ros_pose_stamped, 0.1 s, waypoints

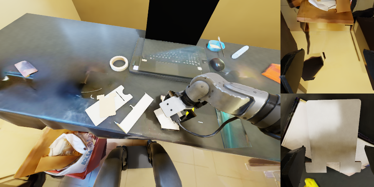R 248 -146 27, -9 18 -98, 92 38 -1, 79. L 91 459 39, 6 33 -94, -98 19 0, 78. Camera 153 3 381, 45 -6 -89, -4 -100 5
right_pose: {position: {x: 0.2479, y: -0.1457, z: 0.0273}, orientation: {x: -0.552, y: -0.828, z: -0.050, w: 0.087}}
right_gripper: {position: 0.0787}
left_pose: {position: {x: 0.0906, y: 0.4587, z: 0.0386}, orientation: {x: -0.626, y: 0.761, z: 0.109, w: 0.129}}
left_gripper: {position: 0.0782}

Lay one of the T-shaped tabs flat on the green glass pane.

right_pose: {position: {x: 0.2475, y: -0.1472, z: 0.0170}, orientation: {x: -0.547, y: -0.832, z: -0.045, w: 0.078}}
right_gripper: {position: 0.0769}
left_pose: {position: {x: 0.0905, y: 0.4580, z: 0.0383}, orientation: {x: -0.627, y: 0.761, z: 0.111, w: 0.129}}
left_gripper: {position: 0.0798}
